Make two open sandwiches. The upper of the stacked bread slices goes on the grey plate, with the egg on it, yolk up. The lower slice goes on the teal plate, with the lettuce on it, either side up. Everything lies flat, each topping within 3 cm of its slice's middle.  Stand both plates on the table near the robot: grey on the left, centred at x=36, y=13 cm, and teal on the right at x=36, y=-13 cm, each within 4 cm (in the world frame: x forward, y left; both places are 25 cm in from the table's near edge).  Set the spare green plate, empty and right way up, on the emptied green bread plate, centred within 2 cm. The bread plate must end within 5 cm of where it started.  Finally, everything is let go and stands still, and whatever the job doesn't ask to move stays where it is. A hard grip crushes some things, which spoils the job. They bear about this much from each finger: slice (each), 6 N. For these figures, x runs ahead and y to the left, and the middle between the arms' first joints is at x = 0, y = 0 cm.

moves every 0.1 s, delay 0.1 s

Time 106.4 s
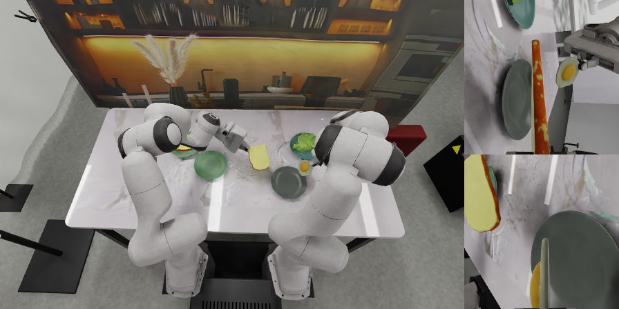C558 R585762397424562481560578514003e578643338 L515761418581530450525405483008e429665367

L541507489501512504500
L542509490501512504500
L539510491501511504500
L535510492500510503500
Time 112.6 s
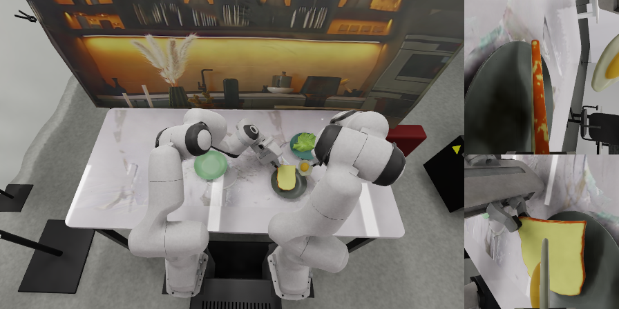C558 R585762397424562482560579514003e578643338 L551777403563539433527408471008e452679375

hold
L499499500500499500540
L499500500500499500540
L499500499500500500540
L500500499500500500534
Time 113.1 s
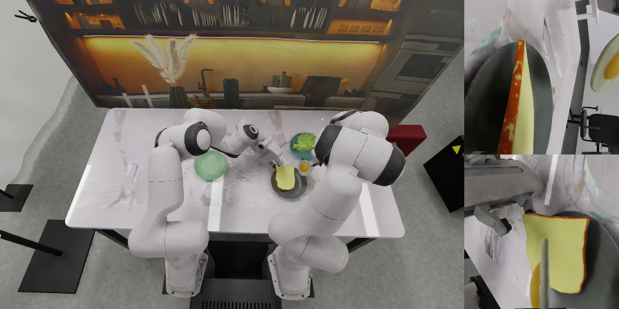C558 R585762397424562482560578514003e578643338 L550777403563539433527408472051e451679375

L500500500500500500522
L500500500500500500506
hold
hold
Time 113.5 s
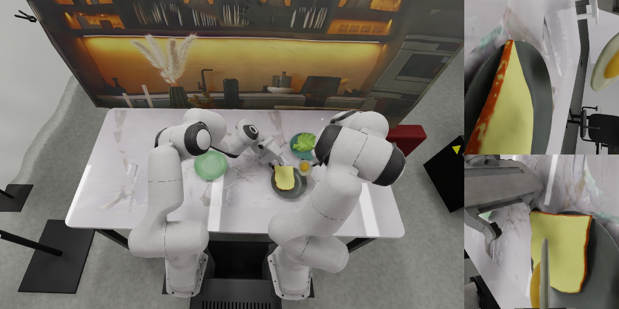C558 R585762397424562482560578514003e578643338 L550777403563539433527408472079e451679375

hold
L501504499504500505500
L502509498509500509500
L503512496512500513500
L503512494514501516500
L502514494515501518500
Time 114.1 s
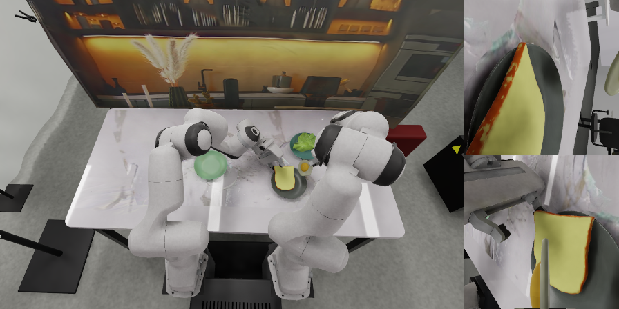C558 R585762397424562482560578514003e578643338 L551780403562547437532412466079e453677374

L501515494516501519500
L499513495514501518500
L497512497512501516500
L491506503508501512500
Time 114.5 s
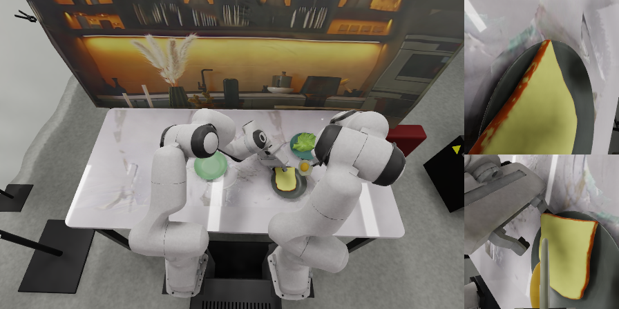C558 R585762397424562482560578514003e578643338 L554785401555563445543422454079e458673371

L485501510505501508500
L481497514503500506500
L479494516502500505500
L482488514501500505500
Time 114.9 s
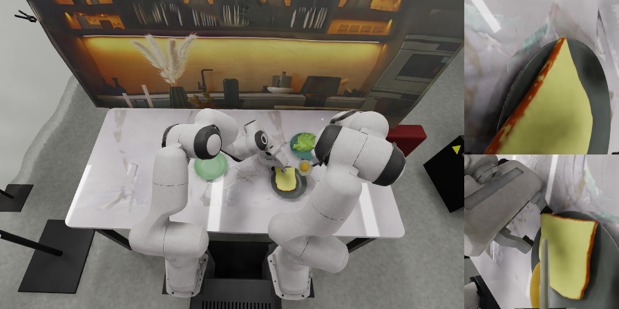C558 R585762397424562482560578514003e578643338 L552786403551569449547427450078e460671369

L485482511500501504500
L488480507499501504500
L490480505499502504500
L496485497499502504500
